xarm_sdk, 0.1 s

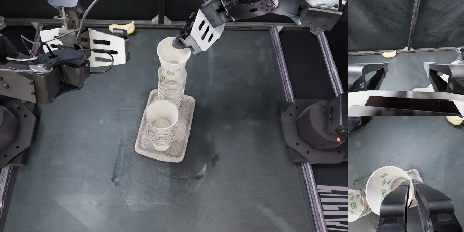R 125 -35 275, 17 65 -74, 88 -43 -18, 3. L 112 110 310, 84 -21 -49, -18 -98 11, 62. Camera -244 0 711, 40 -5 -92, -2 -100 5
right.set_servo_cartesian([124.8, -34.6, 274.6, -166.7, -40.2, 55.2])
right.set_gripper_position(42)
left.set_servo_cartesian([111.9, 110.1, 310.1, 167.4, -59.6, 0.6])
left.set_gripper_position(831)

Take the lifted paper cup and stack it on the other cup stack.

right.set_servo_cartesian([123.5, -36.3, 252.8, -165.9, -39.2, 55.1])
right.set_gripper_position(0)
left.set_gripper_position(850)
